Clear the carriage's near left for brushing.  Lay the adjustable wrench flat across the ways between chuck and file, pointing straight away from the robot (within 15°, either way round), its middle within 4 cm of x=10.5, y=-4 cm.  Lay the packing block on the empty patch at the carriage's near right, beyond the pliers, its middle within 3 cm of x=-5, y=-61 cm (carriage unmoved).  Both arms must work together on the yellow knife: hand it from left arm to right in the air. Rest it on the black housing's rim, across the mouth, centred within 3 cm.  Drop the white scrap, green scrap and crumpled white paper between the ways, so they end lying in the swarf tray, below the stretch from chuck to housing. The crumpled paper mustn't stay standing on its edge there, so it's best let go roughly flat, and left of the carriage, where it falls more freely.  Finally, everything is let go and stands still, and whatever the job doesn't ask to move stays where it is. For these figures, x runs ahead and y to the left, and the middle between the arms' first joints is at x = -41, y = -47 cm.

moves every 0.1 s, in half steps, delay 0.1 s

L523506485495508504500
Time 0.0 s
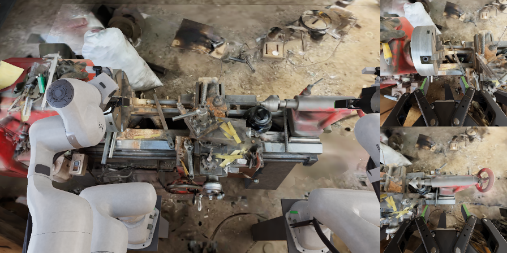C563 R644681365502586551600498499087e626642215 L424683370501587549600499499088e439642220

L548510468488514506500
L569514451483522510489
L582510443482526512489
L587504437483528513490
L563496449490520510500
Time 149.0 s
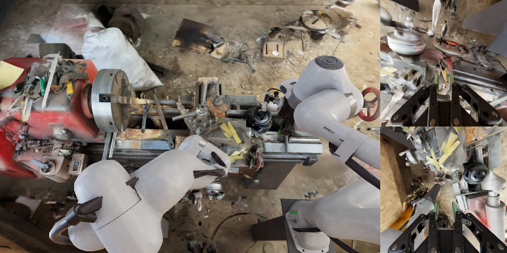C563 R585700349496600493531508595041e644620248 L492761322502597523405509470032e463621263

R474510501494488508500 L530498482501486498500
R476508500494488508500 L536496481500486497500
R476508500494488508500 L540498479498486496500e520520468
R476508500494488508500 L542498479498486496500
R476510500495488507500 L543496481501488496500
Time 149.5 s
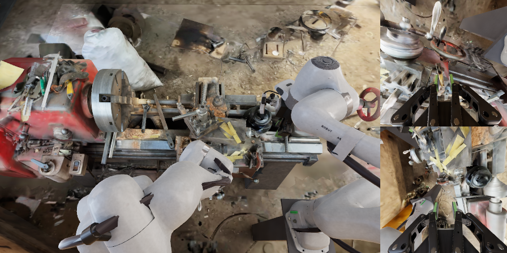C563 R583701348494599491524511596041e644620250 L490763319496597524408506462032e468625256

R476510500494488505500 L544496483501490496500
R478510499494490505500 L546492484501492496500
R482506502495494507500 L546490486499494494500
R483504503495496507500 L547488492499496494500e502504494
R485502504497496505500 L551486494499498492500
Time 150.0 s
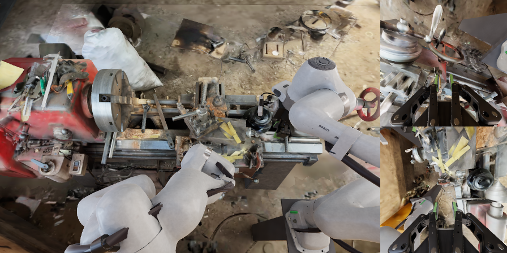C563 R582703348494599489520512597041e644619251 L489765317492596525410504456032e471628253

R485502504497496505500 L551484494499500492500
R485502504497496505500 L550482496497502493500
R488502503497498505500 L542484496497502493500
R492500504 L529490494
R495498504 L513496495
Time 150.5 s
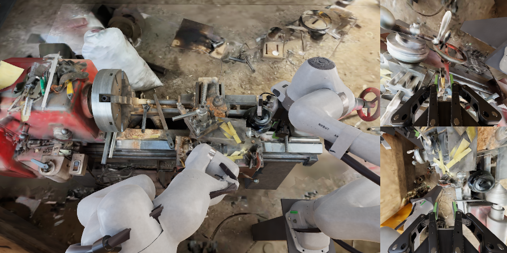C563 R580704348492599487519514597041e644619252 L495763317495597525411507456032e471628252

R498494503 L503500492
R499494502 L499502492
R500496500 L497502493
L499502494
L498502496
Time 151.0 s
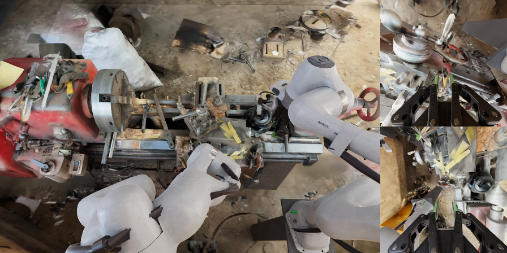C563 R580703348492599487518514597041e643619253 L496763316495597525411507456032e471628252

L498502496
L497502498
L497502498
L497502498
L497502498
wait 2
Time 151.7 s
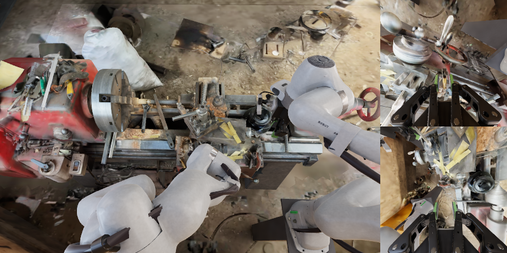C563 R580703348492599487518514597041e643619253 L496763316495597524410507456032e471628252

hold
hold
hold
hold
hold
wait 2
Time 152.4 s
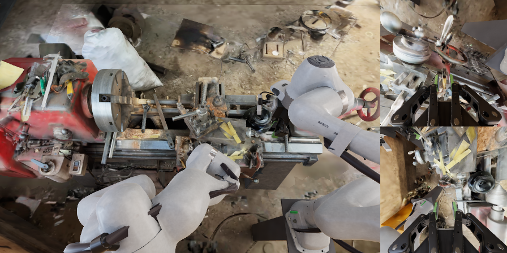C563 R580703348492599487518514597041e643619253 L496763316496597524411507456032e471627253

L500512503507500500500
L501520506514502500500
L499522504513500502500
L499524502513500502500
L499522504512498504500
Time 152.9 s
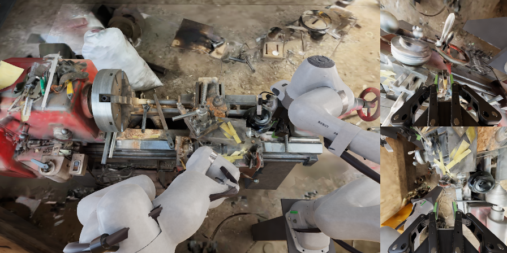C563 R580703348492599487518514597041e643619253 L496765316497596527410509457032e471628252

L499522509513498502500
L496518512512496504500
L493520513511496505500
L492520514509496504500
L493522517509494504500e532526483
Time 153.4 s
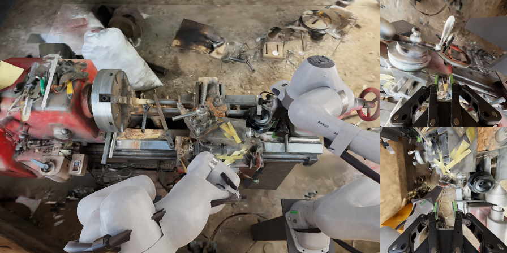C563 R580703348492599487518514597041e643619253 L497768315498595530409511459032e471628251

L492518519508494506500
L491512516507494505500
L491508516505496506500
L494504515507496505500
L494504515507496505500
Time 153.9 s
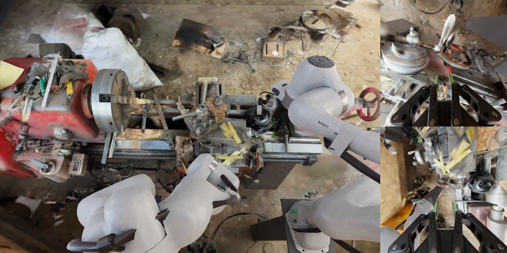C563 R580703348492599487518514597041e643619253 L497770315498595531410512458032e473629251

L494504515507496505500
L495504514507496505500
L498502513505498503500
L503500510
L508498503
L507498497
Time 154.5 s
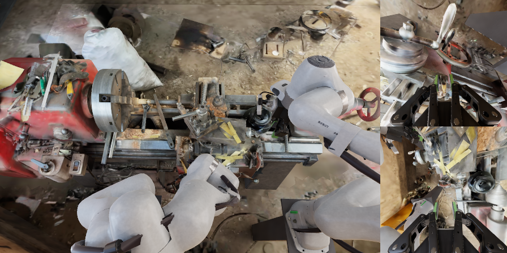C563 R580703348492599487518514597041e643619253 L495771318496594534410511457032e475631249

L505498493
L502498494
L499498494
L501498496
hold
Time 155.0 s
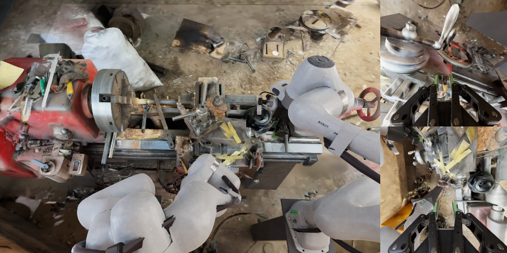C563 R580703348492599487518514597041e643619253 L496771317496594534410511457032e475632249

hold
hold
hold
L501500498500500500469
L501500498500500500469
L501500498500500500471
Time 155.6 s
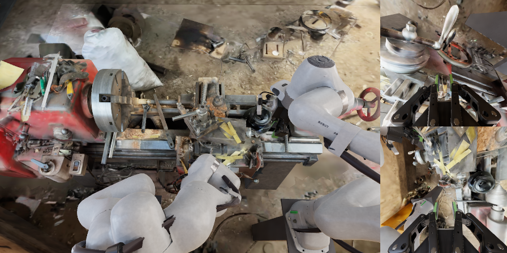C563 R580703348492599487518514597041e643619253 L496771317495594534410511457022e475632249

L500500500500500500486
L500500500500500500486
L500500500500500500486
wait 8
L500478497
L499456494500502500490
R485512494496488502500 L503436490503516492490
R470522486494476505500 L505426486507530487490
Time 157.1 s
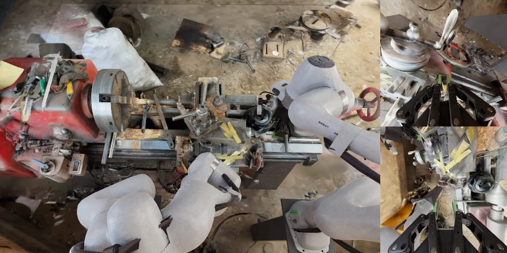C563 R580703348492599487518514597041e643619253 L496768317496595532411511456014e472631248

R452536481487460508500 L505434479508542481490
R439548476483452510500 L501450464507548480490
R430558477480446510500 L502468452506552482490e351462502
R426564479479446509500 L504480449506552485490
R424566483482444512500 L510486441510552490490
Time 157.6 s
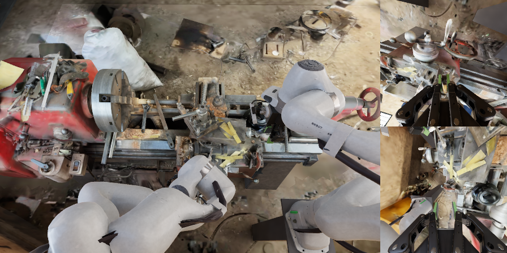C563 R572708342491597478492521597041e642617258 L501753311518592535404525484014e447625242

R420564487486444512500 L516484436515550493490
R419564489493446517500 L526482433522548496490
R420562487496446519500 L532478434528548498490
R440548494497462515500 L521480463528534498490
R444550489500462517500 L534478483527534500490e465538446
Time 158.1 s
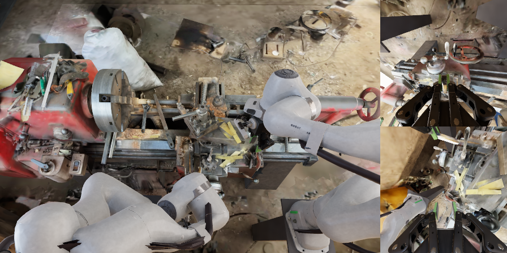C563 R560717337492595471460524589041e638615266 L506750296530589533405526516014e432625240

R444552485504460522500 L547478496524536500490
R440560477507456527500 L566478518520542507490
R442566471508454530500 L578482536516546509490
R457554477505466521500 L561492539509534509490
R464548482503472520500 L556504542502528511490
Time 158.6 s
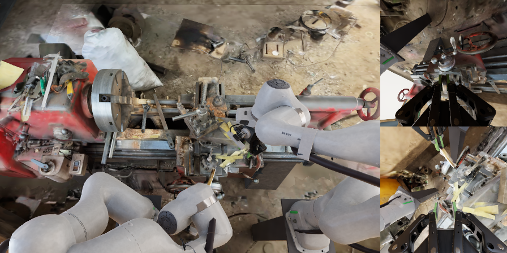C563 R552723333485595472440514578041e637615269 L515745297537585537411521540014e430627237

R468542487503476517500 L551512539498526513490e582458578
R468540490502476518500 L551514539496526512490e580462577
R473540490501478516500 L548512536497522510490
R477538494500482510500 L538512532497516508490
R478536497500484510500 L533512523497512505490
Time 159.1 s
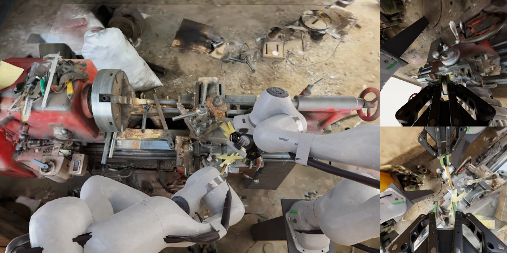C563 R548727329480594471428506570041e637615270 L523744304536587534417514554014e441623244

R478534497500486510500 L529514511495512504490
R480532498499486509500 L527514507498512503490
R482532497500488507500 L526512509498512503490e530490536
R481532499500488507500 L523512512499512504490
R481532499500488507500 L523512516499510504490
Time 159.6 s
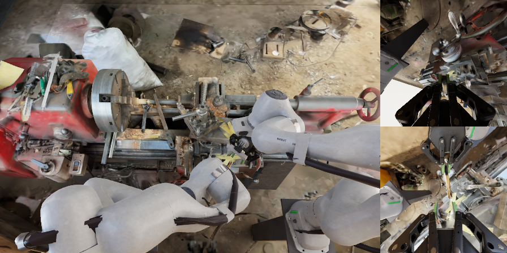C563 R546729328478593470424503565041e637614271 L527744307536588531420512559014e446621250

R482532497501490506500 L518512513498508503490
R486530500501492506500 L515514503496504502490
R489528502500494503500 L512514497
R490526503 L509514494
R492524504 L506514495
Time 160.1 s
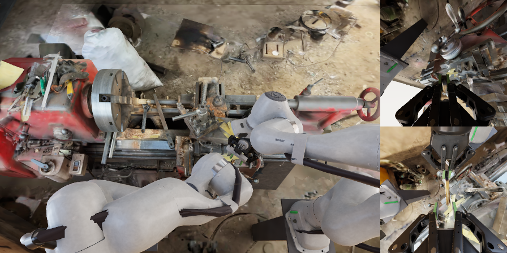C563 R544730327477592469422501562041e636614272 L529744309536588531422510561014e448621251

R491524506 L506512495
R492522504 L507512497
R493516503 L506508499
R496508502 L503506502
hold
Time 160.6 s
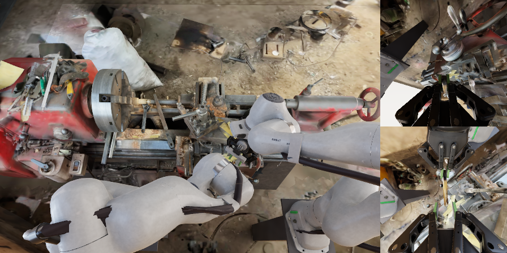C563 R544733327477592469421501561041e634614274 L529745308535589529422511562014e449620253

R497492500
R497490500
R497490500 L498496503
R497492500 L499496502
R500492500 L499496502
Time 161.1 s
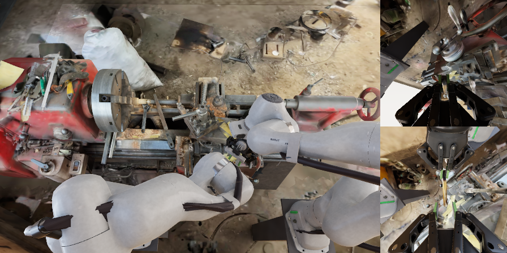C563 R543733328477592469420500561041e633614275 L530746308536589529422511562014e450620255

R501494498
R502496497
R502498497
R503498495
R502514494495500504500
R501530491492502504500
R503532492492500504500
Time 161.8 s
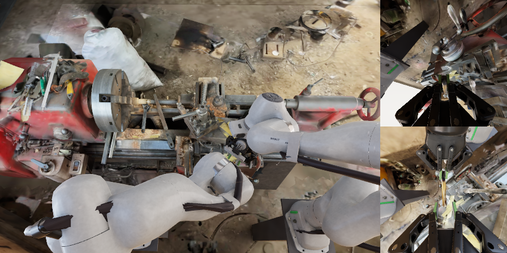C563 R542733327475591468421499561041e633614275 L530746308536589529422511562014e450620255

R506544495493500503500
R505548496493500503500
R501550498
R500548500
R499546502
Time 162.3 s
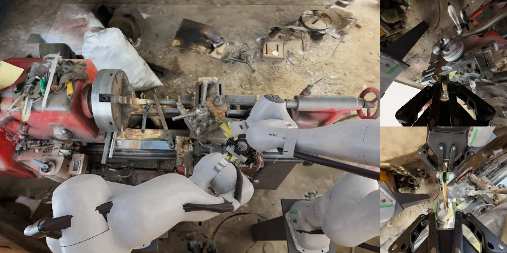C563 R543736326472589464421500561041e632614277 L530746308536589529422511562014e450620255

R500542500500500500500 L498498503
R500542500
R502542501
R503536502
R503532502
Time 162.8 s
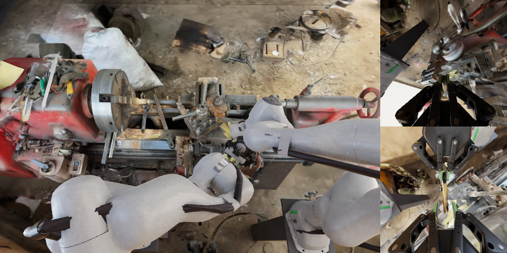C563 R542741325472588463421500561041e629614279 L530745309536589530422511562014e450620254

R503526502
R504522505
R504522505
R504522505
R503520502
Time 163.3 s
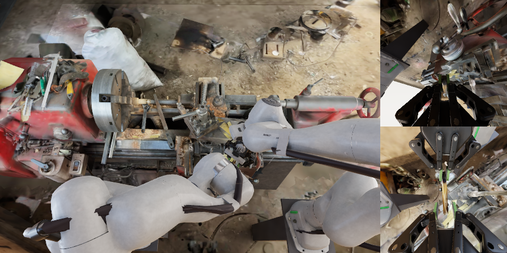C563 R542742326472589463421500561041e628614280 L530745309536588530422511562014e450620254

R503516500
R502508501
hold
hold
R499494502
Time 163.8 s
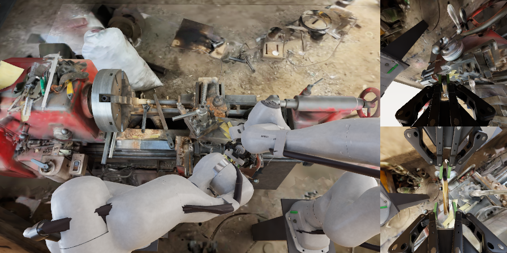C563 R543745326472589463421501561041e626614281 L529746309536589530422511562014e450620254

R498494499
R498494499
R498494499
R498494499
R498494499
R498494499
R498494499
R498494499500500500460
R498496499500500500460
R500496500500500500460
R501496498500500500475
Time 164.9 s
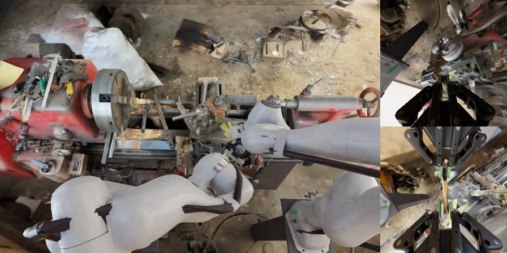C563 R542744326472589464421500561020e627614281 L529746309536589530422511562014e450620254

R501498498500500500485
R501498498500500500485
R501498498500500500485
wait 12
L502500501500500500530
L502500501500500500530
L502500501500500500530
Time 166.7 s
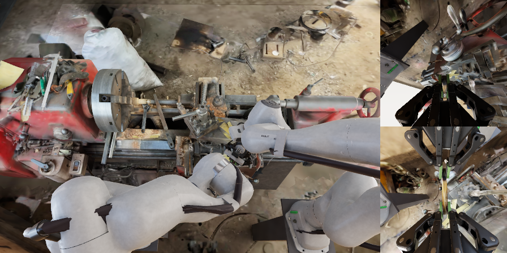C563 R542744326472589464421500561015e627614281 L529746308536589529422511562026e449620254

L502500501500500500518
R504504501 L502500501500500500505
R504506501
R503506502
R503504502
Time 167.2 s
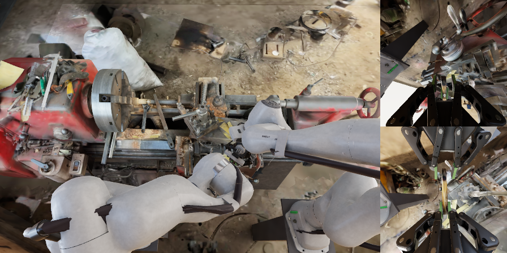C563 R542743325472589464421500561015e627614280 L529746308536589529422511562044e449620254

R502504504
R501502506
R499502504
R500502503
R516490516500508500490 L489480485
R531478532500514500490 L478462472502500497500
R543472543500526500490 L467436484508496489500
R549466545499532502490 L459416503515492479500
R544466534499532502490 L455416515517488476500
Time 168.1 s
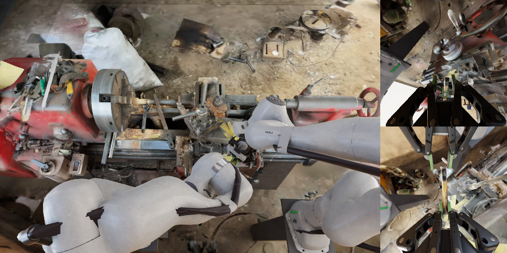C563 R545742330469589466427501568015e629614279 L528741307537588529422512562044e445620251

R542468527499532502490 L451414527520486472500
R540470523499534502490 L452416537521482471500
R537474524500534500490 L451420544522482469500e390566409
R535476527502534501490 L452422550521480471500
R535478530503534502490 L452424554520480472500
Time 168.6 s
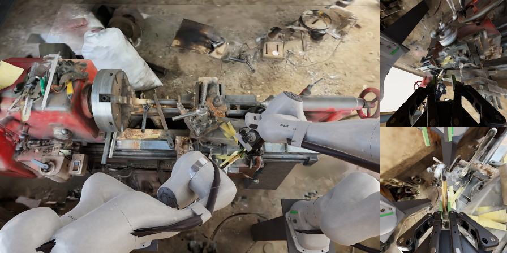C563 R552737337461588472444502583015e636614275 L522726314547578542419518556044e427626239

R534478532503534502490 L454424558519482474500
R527482524503526502490 L463444542512486479500
R525482523503526502490 L463446545511486481500
R524482525503528502490 L462446549510486483500
R526480529502532501490 L460442560510484483500
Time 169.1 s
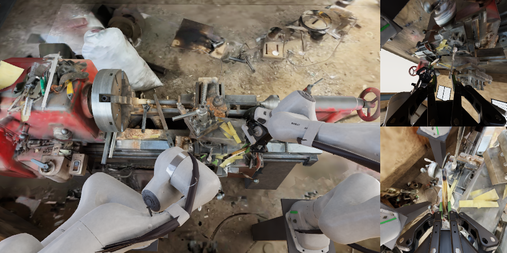C563 R558734342456588480462502592015e640615269 L517712324552566555416526548044e419635229

R524482522503524502490 L463452552508486486500
R525480523503526502490 L460452560508484489500
R526480526504528501490 L459450564507484490500
R526480529504532501490 L457442575508482489500
R521482522504526501490 L463450562509484491500
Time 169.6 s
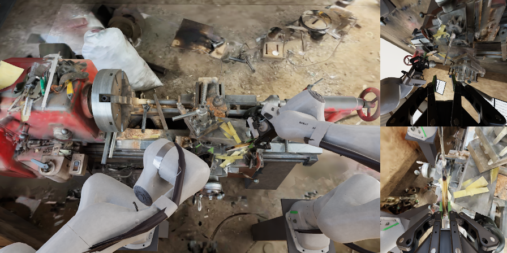C563 R561732347453587487477502597015e643616266 L513703332552560561415533541044e418638226

R524484522504526501490 L466448564507486493500e521502491
R525484523504528501490 L466446569507486493500
R527482527504530501490 L464440578507482493500
R521484522504524501490 L472450563505486493500
R521484522504526501490 L474454565505486493500
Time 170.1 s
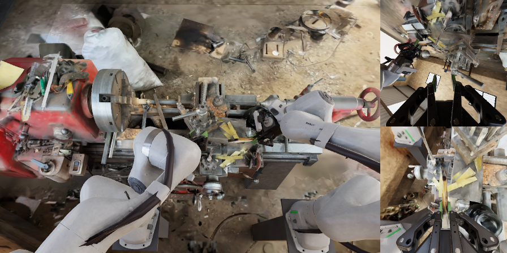C563 R566730352451587496497502600015e644617261 L506692346548553570412537532044e422638225

R523486523504528501490 L476456569502488494500
R525486527504532501490 L473454579501486496500
R521488522504526501490e496508465 L478466568500490497500
R521488522506526502490e493506465 L477472577497490500500
R521488525506528502490 L478476585494488501500
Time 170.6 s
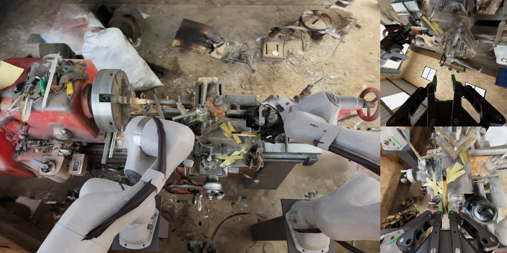C563 R570729356451587504512502599015e644617258 L502683355544548576412540526044e427637225

R522488528506532502490 L476474596494488501500
R517488522506526502490 L480482584494490501500
R515490520506528502490 L478484590493490503500e542444569
R515492523506530502490 L475482593493490503500
R520494527506534502490 L472476601493488503500
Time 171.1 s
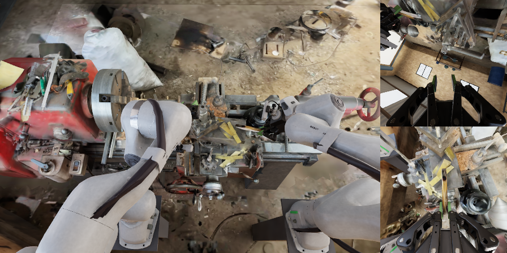C563 R574728361454588514529500596015e642618255 L498676367538548579411541518044e434632230

R515494520503526502490 L479486581494492501500
R521500525504532501490 L484490574492494501500
R526504533506540499490 L489492571492494501500
R528518540507548497490 L493498554493496503500
R531532542506552495490 L497506539493500503500
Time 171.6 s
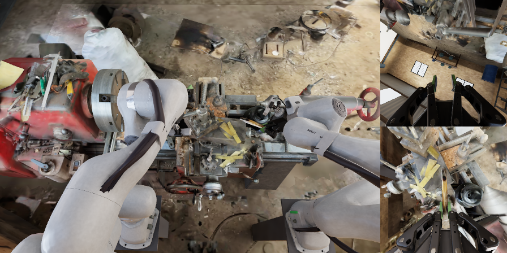C563 R579729366459588525549498587015e639618254 L493670379532547582410541512044e440627237

R530550544506552492490 L501514526492502501500
R529566545503552490490 L504516515492504501500
R528576550500554490490 L502516514493504503500
R526580553499554492490 L501516513494502501500
R527578556497554498490 L501516513494502501500
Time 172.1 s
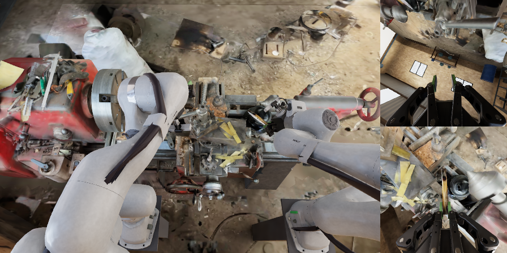C563 R586736372474588541575492565015e631616258 L493670381531548582409541511044e442625240

R524572559497554500490 L500512510
R521562564499552509490 L500506507
R515552565499548512490
R505540555499534512490
R500538549502530511490 L501496496
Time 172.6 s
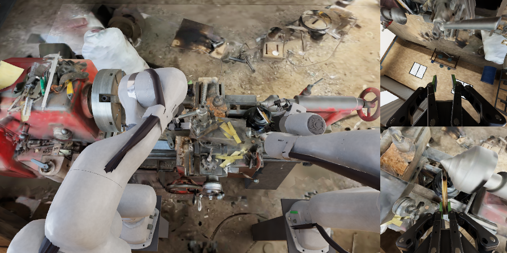C563 R593747380489587547594493535015e620614275 L493672384532550580409541510044e441623243

R497532542502526511490 L499496494
R496530537503522510490 L499496494
R497528532501518508490 L499498494
R495526531503516507490 L499498494
R489522526501510506490 L499496494
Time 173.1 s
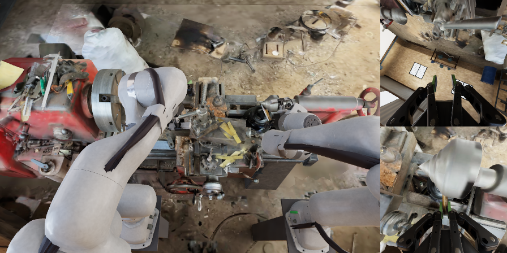C563 R596750384491586550598497521015e619615285 L493672383532550580409541510044e441623244

R485522524502508504490 L499496494
R485524521502508504490 L499498494
R487526522502508504490 L499498494
R487524518500506503490 L498498496
R486520517 L498498496
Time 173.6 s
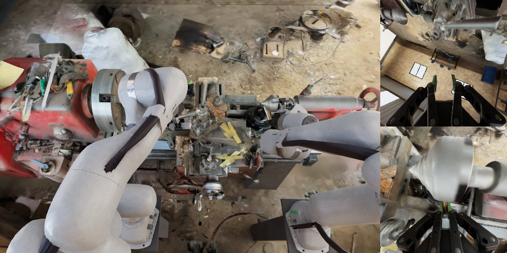C563 R597752385493586551599499514015e618616291 L493671383532550580409541511044e441623243

R484516516 L497502498
R484512516 L497504498
R483510513 L497506498
R485510511 L498506499
R487510511
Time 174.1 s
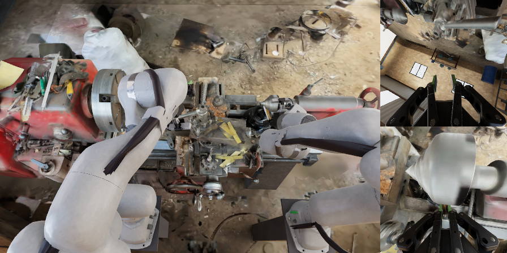C563 R596753386493586551599500514015e618616293 L493671383532550581409541511044e441624243

R491510509
R498508506
R500502503
hold
R503494500
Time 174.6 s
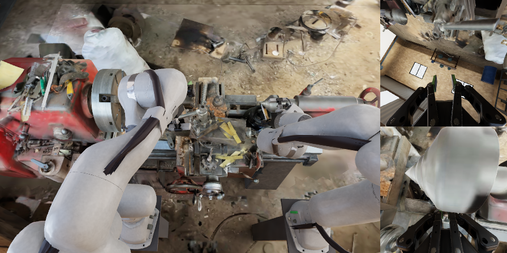C563 R595755388493586551599501513015e617617297 L493672383532550580409541511044e441624243

R503494500
R502494497
R502494497
R502494497
R502494497
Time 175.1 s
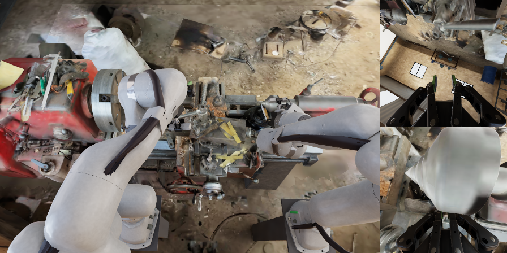C563 R595755388493586551599500514015e618617297 L493672383532550580409541511044e441624243

R502494497
R502494497
R503500500
R503506500
R502510501502498501490
R503516502
R506520499
R506522495
R502522494
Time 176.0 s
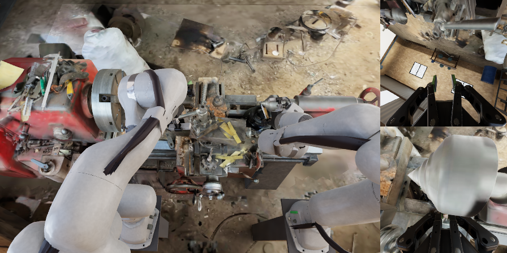C563 R595754389492585552599499516015e618617297 L493671383532550581409541511044e441624243

R499520494
R499520494
R499520494
R501518496
R500514497
